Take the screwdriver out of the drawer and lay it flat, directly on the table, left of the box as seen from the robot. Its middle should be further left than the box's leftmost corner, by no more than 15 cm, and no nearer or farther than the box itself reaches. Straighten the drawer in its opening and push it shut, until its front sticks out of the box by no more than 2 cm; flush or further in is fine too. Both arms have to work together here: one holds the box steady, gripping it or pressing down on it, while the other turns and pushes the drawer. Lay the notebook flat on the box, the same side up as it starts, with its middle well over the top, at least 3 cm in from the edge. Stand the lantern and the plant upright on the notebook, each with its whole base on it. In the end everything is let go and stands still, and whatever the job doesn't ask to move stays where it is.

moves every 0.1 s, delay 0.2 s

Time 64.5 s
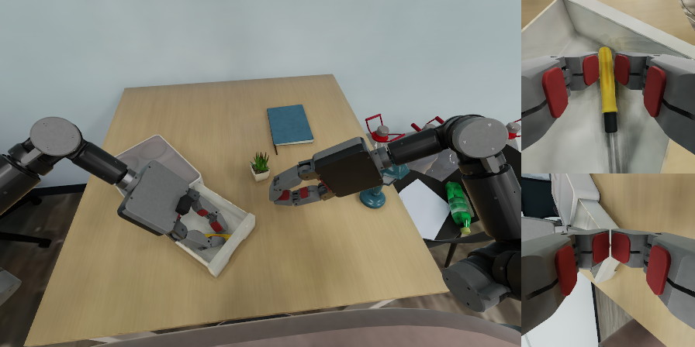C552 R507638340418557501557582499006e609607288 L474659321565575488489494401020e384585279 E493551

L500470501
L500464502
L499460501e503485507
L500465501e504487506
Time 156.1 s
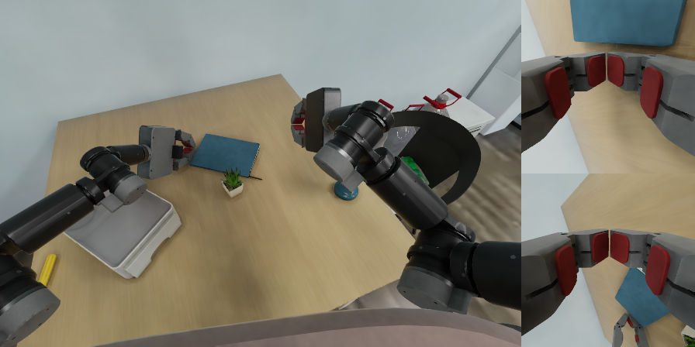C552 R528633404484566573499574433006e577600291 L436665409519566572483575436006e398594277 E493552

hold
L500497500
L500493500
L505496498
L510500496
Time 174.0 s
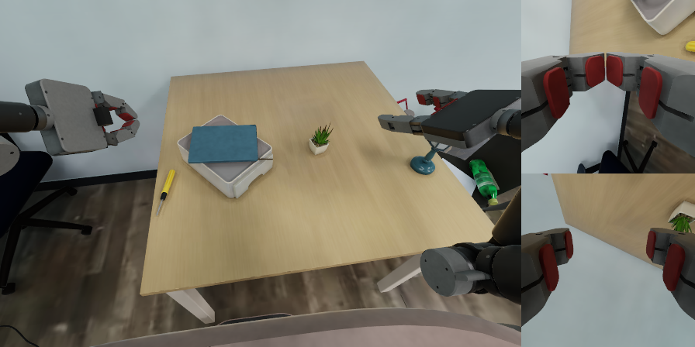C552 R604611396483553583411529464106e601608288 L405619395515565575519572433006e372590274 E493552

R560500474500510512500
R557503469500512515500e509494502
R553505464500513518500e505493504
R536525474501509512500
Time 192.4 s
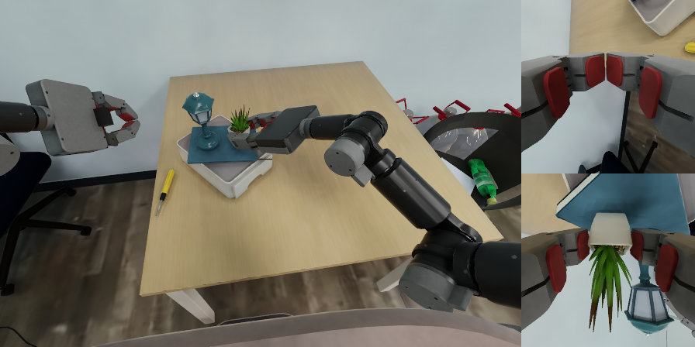C552 R482633398435553555437505422055e579601295 L405619395515565575519572433006e372590274 E493551

hold
hold
R500500500500500500540
R501500500500500500540
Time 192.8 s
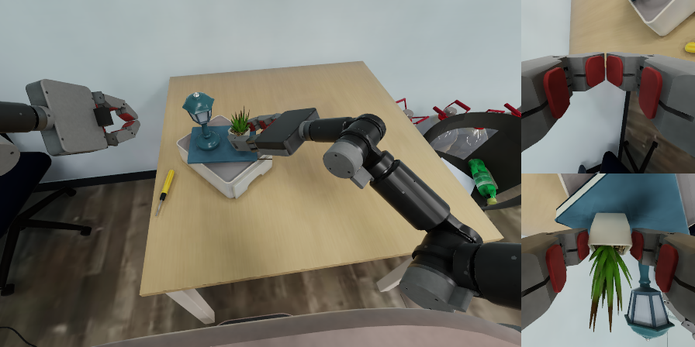C552 R482634398436553555437504422055e579602294 L405619395515565575519572433006e372590274 E493551

R501500499500500500524
R500500500500500500513
hold
hold
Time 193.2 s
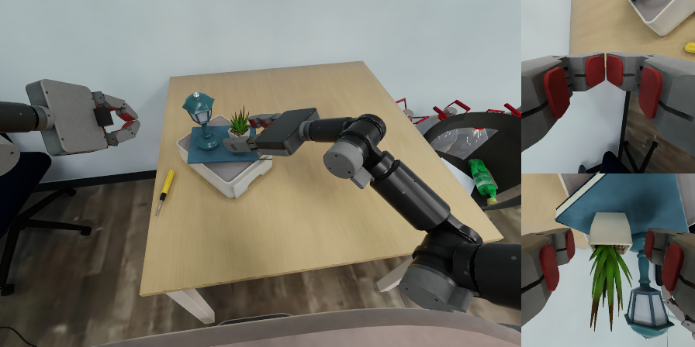C552 R482634398435553555437504422103e579602294 L405619395515565575519572433006e372590274 E493551

R506495494
R512491489
R518489485
R522488482
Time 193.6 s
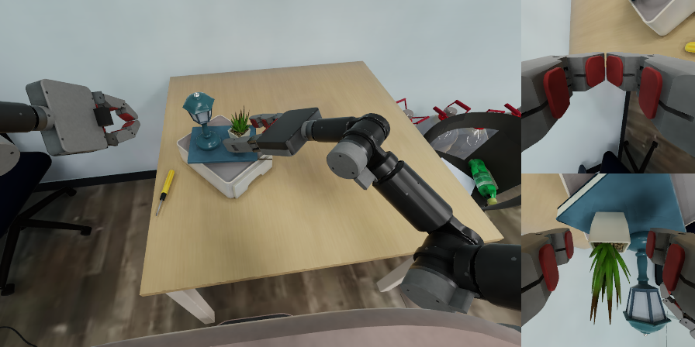C552 R484632396435553555438505422106e581604293 L405619395515565575519572433006e372590274 E493551

R530486475
R537486468
R537485468
R536486469
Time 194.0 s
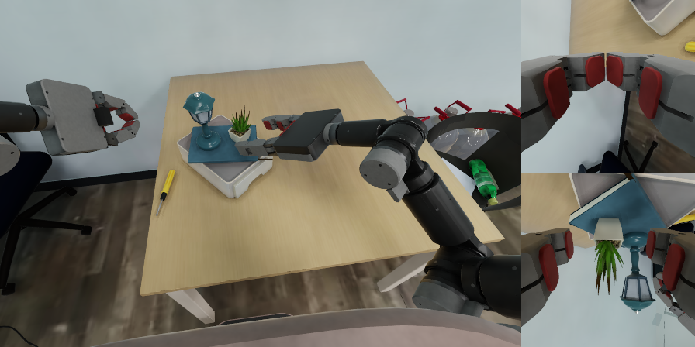C552 R497626385435553555438505422106e588609289 L405619395515565575519572433006e372590274 E493552

R528489476
R520493483
R510496492
R502500498
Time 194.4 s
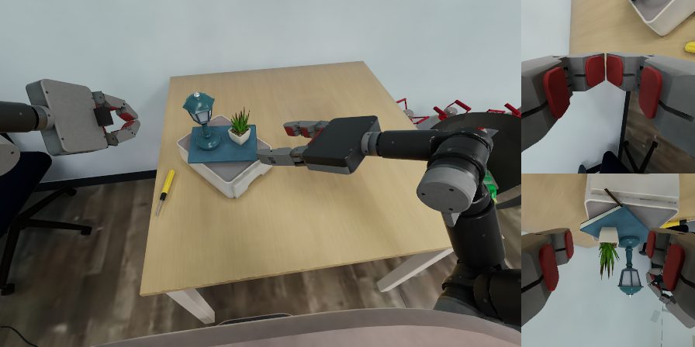C552 R510621375436553555437505422106e594613285 L405619395515565575519572433006e372590274 E493552

Re495501499
hold
hold
hold
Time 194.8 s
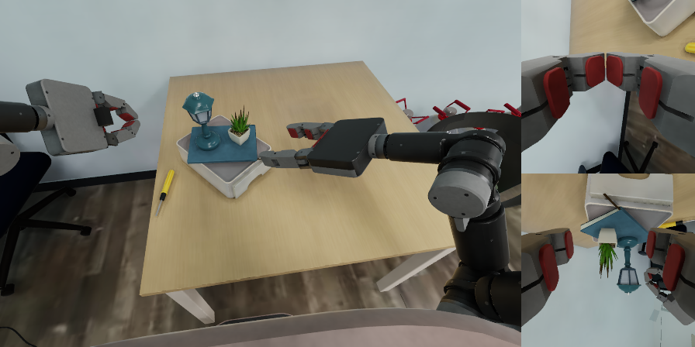C552 R510621374435553555437504422106e595614284 L405619395515565575519572433006e372590274 E493552

hold
hold
hold
hold
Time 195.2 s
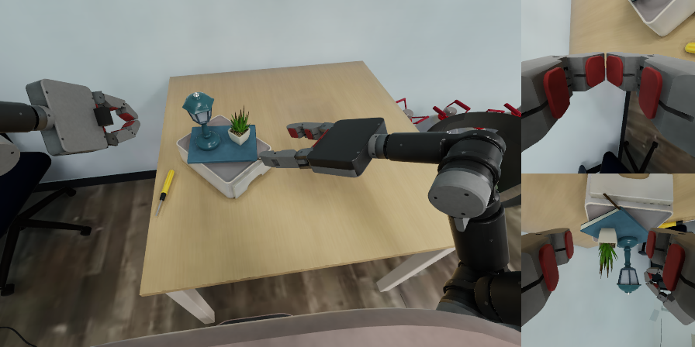C552 R510621374435553555437504422106e595614284 L405619395515565575519572433006e372590274 E493552

hold
hold
hold
hold
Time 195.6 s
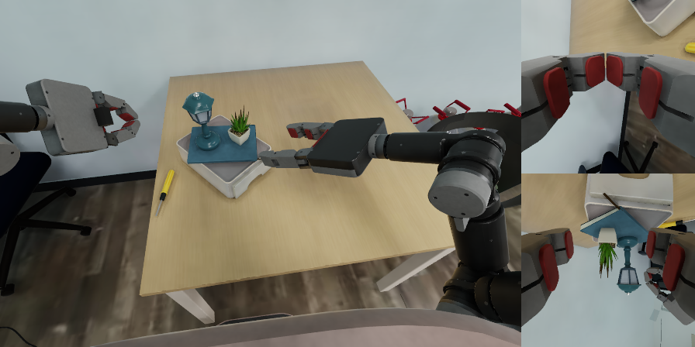C552 R510621374435553555437504422106e595614284 L405619395515565575519572433006e372590274 E493552

hold
hold
hold
hold
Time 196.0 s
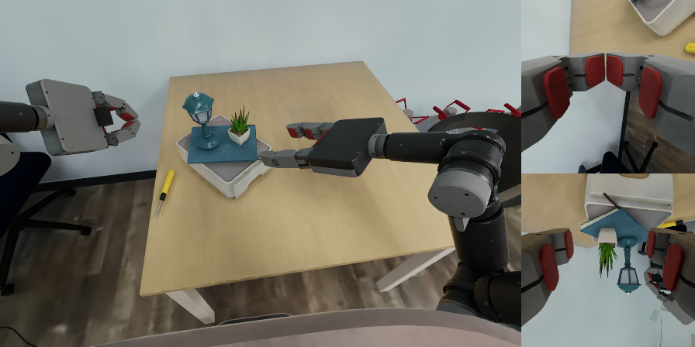C552 R510621374435553555437504422106e595614284 L405619395515565575519572433006e372590274 E493552

done
